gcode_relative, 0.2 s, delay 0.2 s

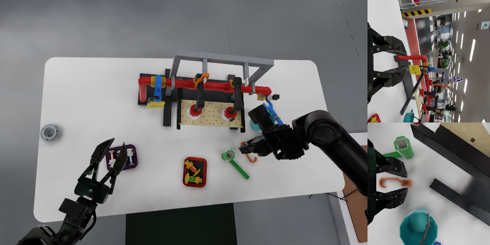R 416 -201 20, 12 6 -99, 46 -89 0, 30. L 420 267 181, 89 -44 -11, -44 -90 0, 29. Camera 306 191 850, 24 -17 -95, -7 -98 16

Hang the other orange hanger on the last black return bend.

T1 G91 G1 X0.1 Y1.0 Z-0.1 A-0.1 B0.3 C-0.3 S0.0
T2 G91 G1 X0.0 Y0.0 Z0.0 A0.0 B0.0 C0.0 S29.4
